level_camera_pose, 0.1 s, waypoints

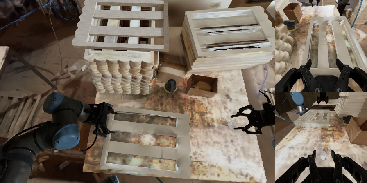R 463 785 174, -78 62 -3, -4 1 100, 58. L -126 746 166, 58 81 -6, -11 0 -99, 87. Camera 829, -2 91 41, 100 2 0
R616696294422562497496501600058 L469686292558581494489500401087

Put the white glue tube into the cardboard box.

R616698294418558497496501600058 L469687291558581494490500401087
